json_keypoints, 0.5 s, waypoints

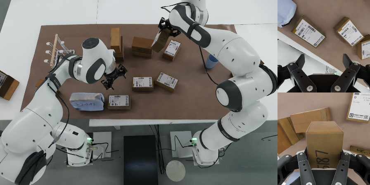R 589 -140 269, 9 35 -93, -37 -85 -36, 55. L 272 129 243, -6 -22 -97, 68 -73 12, 88. Camera -140 10 1135, 37 1 -93, -1 -100 -1
{"right": {"points": [577.6, -182.7, 380.8, 603.0, -108.3, 282.6, 575.0, -172.6, 255.5]}, "left": {"points": [279.3, 155.2, 359.5, 308.4, 89.4, 249.3, 235.4, 167.9, 236.1]}}

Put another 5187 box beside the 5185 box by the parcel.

{"right": {"points": [473.9, -108.3, 363.7, 497.6, -24.8, 279.1, 488.8, -50.7, 258.1]}, "left": {"points": [318.3, 162.4, 442.0, 323.7, 76.3, 342.5, 291.2, 175.7, 313.8]}}
